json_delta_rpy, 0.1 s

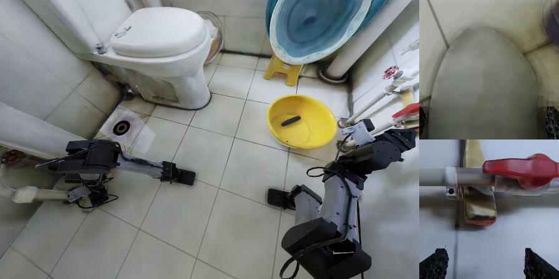R 237 -501 282, 61 -79 6, -3 5 100, 60. L -203 678 14, -59 38 -71, 55 84 0, 93. Camera -82 5 734, 40 19 -90, 22 -97 -10

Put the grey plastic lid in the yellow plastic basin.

{"left": {"position": {"x": 0.3, "y": -0.1, "z": -0.2}, "rotation": {"roll": 0.2, "pitch": 0.0, "yaw": 0.1}, "grip": 0.68}}
